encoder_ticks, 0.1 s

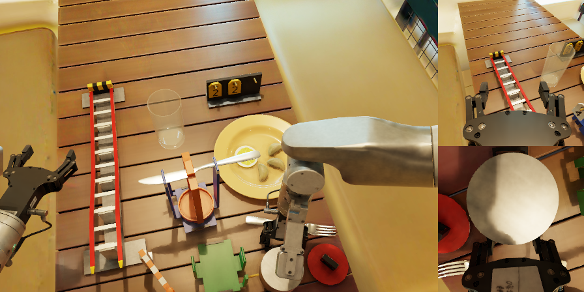R joints 89 32 -116 -99 7 -11 65, 297 -89 17, -27 8 -96, 31 95 -1, 51. L joints 5 15 -29 -125 -5 50 -46, 466 311 237, 91 -29 -29, -30 -95 1, 70. Camera 113 78 809, 49 -9 -87, -18 -98 0
3055,2408,730,927,2126,1923,2791,51,2100,2221,1719,631,1988,2618,1528,70

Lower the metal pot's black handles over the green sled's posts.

3055,2408,730,927,2126,1923,2790,49,2100,2221,1719,631,1988,2618,1528,70
